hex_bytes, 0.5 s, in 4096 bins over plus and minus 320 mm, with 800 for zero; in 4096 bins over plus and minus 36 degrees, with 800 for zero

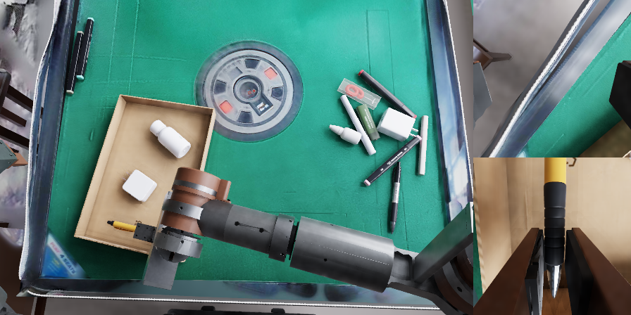R -161 712 20, -28 96 6, 23 0 97, 12. L -464 666 136, 0 96 26, 77 -17 61, 72. Camera 758, -3 97 24, 100 3 0

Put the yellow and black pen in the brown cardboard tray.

7E97FD8467FE8047FDFFF800800800800800800000
